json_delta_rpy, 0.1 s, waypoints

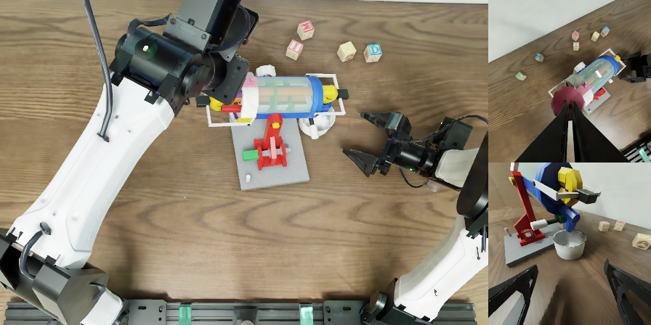R 378 -242 48, 49 85 -19, 87 -50 0, 93. L 387 43 281, 49 -26 -83, -49 -87 -2, 7. Camera 40 33 856, 32 -3 -95, 0 -100 4

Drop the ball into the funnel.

{"right": {"position": {"x": 0.0, "y": -0.1, "z": 0.2}, "rotation": {"roll": 0.0, "pitch": -0.1, "yaw": -0.1}, "grip": 0.93}, "left": {"position": {"x": 6.3, "y": -3.8, "z": 0.3}, "rotation": {"roll": -1.3, "pitch": 0.1, "yaw": -0.8}, "grip": 0.02}}
